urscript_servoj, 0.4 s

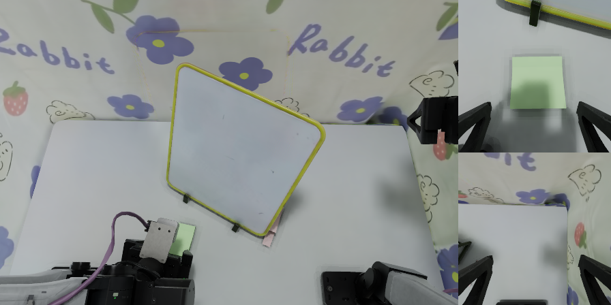R joints -12 74 91 -79 -5 -12, 276 -354 305, 48 -1 -88, 2 -100 2, 90. L joints -91 66 31 -50 -27 -78, 74 142 61, 46 -9 -89, -21 -98 -1, 90. Camera 48 -5 710, 38 1 -93, 2 -100 -1
servoj([-0.2092, 1.2895, 1.5853, -1.3725, -0.0904, -0.2160]) # right
rq_move(0) # right
servoj([-1.5856, 1.1437, 0.5339, -0.8673, -0.4734, -1.3541]) # left
rq_move(0) # left

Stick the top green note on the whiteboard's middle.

servoj([-0.2112, 1.1889, 1.3551, -1.2142, -0.2424, -0.3348]) # right
rq_move(20) # right
servoj([-1.5949, 1.2113, 0.4938, -0.7663, -0.4719, -1.3658]) # left
